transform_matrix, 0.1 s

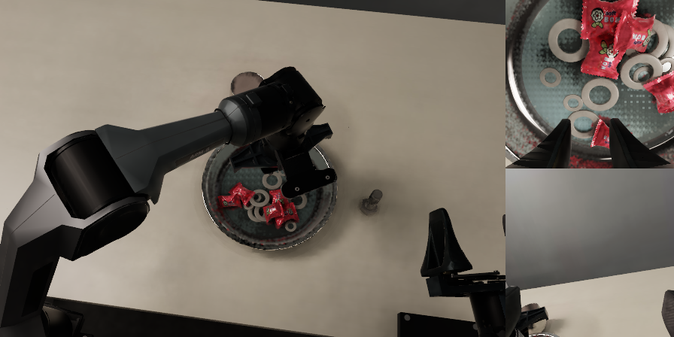R 180 -257 249, 98 20 4, 20 -93 -31, 100. L 314 -19 62, 9 4 -100, -48 88 -1, 27. Camera -13 -19 741, 42 6 -91, 13 -99 0
right matrix: 0.023 0.205 0.979 0.180 -0.310 -0.929 0.202 -0.257 0.950 -0.308 0.042 0.249; gripper: 0.100
left matrix: -0.872 -0.481 0.088 0.314 -0.480 0.876 0.038 -0.019 -0.096 -0.010 -0.995 0.062; gripper: 0.027

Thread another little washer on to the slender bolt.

right matrix: 0.022 0.205 0.979 0.180 -0.308 -0.930 0.201 -0.257 0.951 -0.306 0.043 0.249
left matrix: -0.901 -0.426 0.083 0.311 -0.427 0.904 0.005 -0.041 -0.077 -0.030 -0.997 0.064; gripper: 0.026
